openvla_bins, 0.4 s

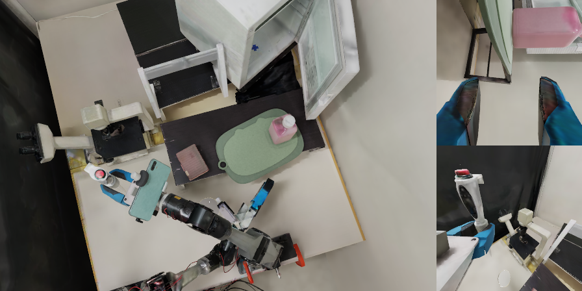R -313 102 1050, -88 -34 34, 42 -89 20, 33. L 186 144 1357, 51 -83 24, 5 -26 -97, 68. Camera 1534, 0 -20 -98

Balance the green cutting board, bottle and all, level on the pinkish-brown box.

128 129 128 128 128 128 41 124 108 132 131 129 123 94
